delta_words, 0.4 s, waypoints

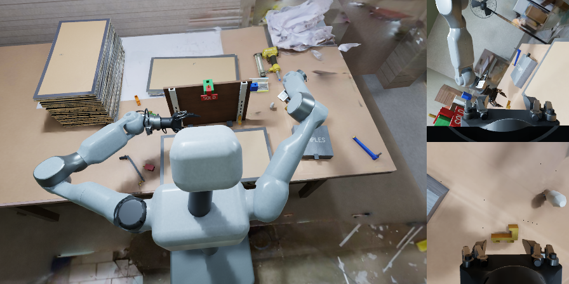R 441 1168 863, 26 94 22, -62 -1 78, 66. L -83 953 616, 97 20 13, -11 87 -49, 65. Camera 1215, -1 88 47, 100 1 0

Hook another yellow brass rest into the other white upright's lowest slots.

R right 3 down 9 away 3 tipaway 0 open 4 L right 0 tipaway 0 open 1
